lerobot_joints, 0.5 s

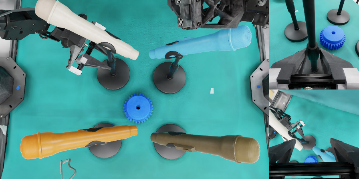R joints 6 -7 -18 -35 84 69, 73 -83 440, 52 49 -70, 44 -86 -26, 69. L joints 31 1 49 -99 50 136, 52 82 136, -39 -82 -42, -90 44 -1, 23. Camera -161 5 798, 20 1 -98, 1 -100 -1
{"right_j1.pos": 5.8, "right_j2.pos": -7.0, "right_j3.pos": -18.4, "right_j4.pos": -35.1, "right_j5.pos": 84.3, "right_j6.pos": 69.0, "right_grip.pos": 99, "left_j1.pos": 30.6, "left_j2.pos": 1.1, "left_j3.pos": 49.3, "left_j4.pos": -98.9, "left_j5.pos": 49.9, "left_j6.pos": 136.2, "left_grip.pos": 33}

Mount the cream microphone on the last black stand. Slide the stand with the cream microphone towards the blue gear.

{"right_j1.pos": 5.9, "right_j2.pos": -6.7, "right_j3.pos": -18.4, "right_j4.pos": -35.2, "right_j5.pos": 84.3, "right_j6.pos": 69.0, "right_grip.pos": 100, "left_j1.pos": 20.3, "left_j2.pos": -9.7, "left_j3.pos": 62.0, "left_j4.pos": -131.6, "left_j5.pos": 35.5, "left_j6.pos": 149.3, "left_grip.pos": 0}
